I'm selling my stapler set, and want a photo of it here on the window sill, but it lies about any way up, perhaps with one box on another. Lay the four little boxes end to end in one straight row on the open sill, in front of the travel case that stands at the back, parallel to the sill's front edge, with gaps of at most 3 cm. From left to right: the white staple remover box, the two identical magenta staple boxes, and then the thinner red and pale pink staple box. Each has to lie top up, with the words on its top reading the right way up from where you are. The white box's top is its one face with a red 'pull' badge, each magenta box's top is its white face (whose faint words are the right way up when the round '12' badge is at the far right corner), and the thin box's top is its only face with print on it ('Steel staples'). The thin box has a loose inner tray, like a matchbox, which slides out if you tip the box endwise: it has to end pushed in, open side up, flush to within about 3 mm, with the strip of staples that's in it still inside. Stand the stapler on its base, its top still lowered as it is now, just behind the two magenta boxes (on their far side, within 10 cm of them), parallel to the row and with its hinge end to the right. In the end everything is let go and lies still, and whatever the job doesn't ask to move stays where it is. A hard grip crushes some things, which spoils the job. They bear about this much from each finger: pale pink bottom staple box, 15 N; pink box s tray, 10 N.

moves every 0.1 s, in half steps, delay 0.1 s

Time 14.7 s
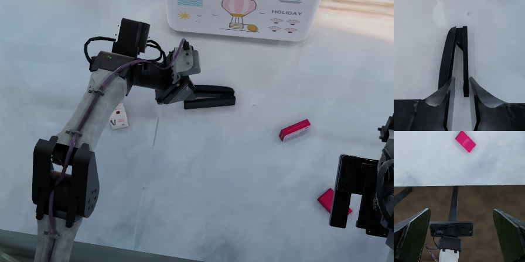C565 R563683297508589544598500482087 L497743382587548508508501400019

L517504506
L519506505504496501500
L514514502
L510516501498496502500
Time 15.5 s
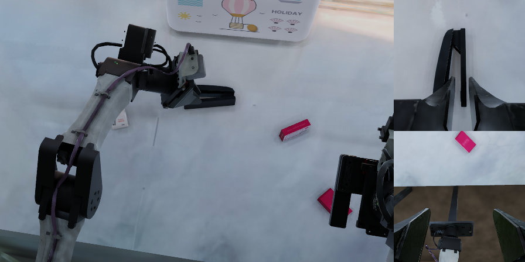C565 R563683297508589544598500482087 L500746381588547508508501400019

L505524503499496504500
L503510508
L503500510503496504500
L503500510503496504500
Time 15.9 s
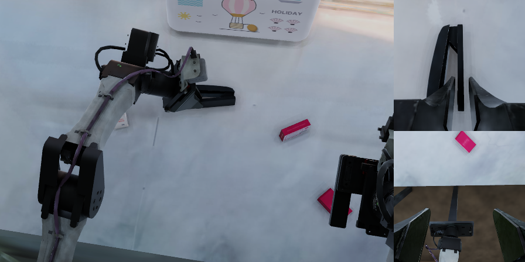C565 R563683297508589544598500482087 L501749381587548506508499400019

L503500510503496504500
L501504506503496504500
L501504504
L499504504
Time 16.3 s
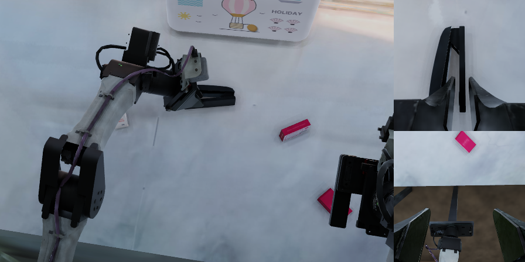C565 R563683297508589544598500482087 L501749381587549507508500400019

hold
L498504498
L497504496
L499500496
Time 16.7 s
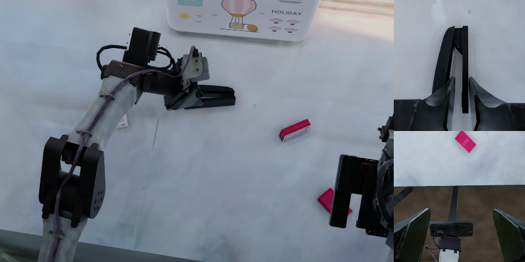C565 R563683297508589544598500482087 L501749382587549509509501400019

hold
L500494500
L500494500
L500494500500500500482
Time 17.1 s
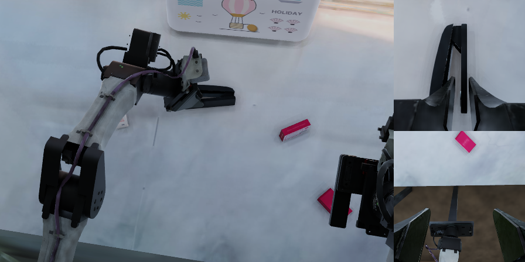C565 R563683297508589544598500482087 L501750382586549508509500400019

L500494500500500500482
L500494500500500500491
L500494500500500498493
L500494500500500498493
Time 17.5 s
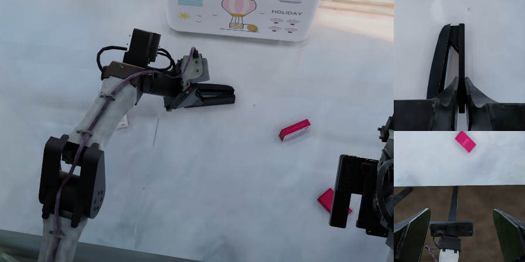C565 R563683297508589544598500482087 L501750382586550509510500400008

L500494500500500498493
R495500505503494504474 L500486500
R491502509503488508474 L500476500504500497493
R483510525506478515484 L503452504510500497493
R479518539509472521500 L503428506515500494493
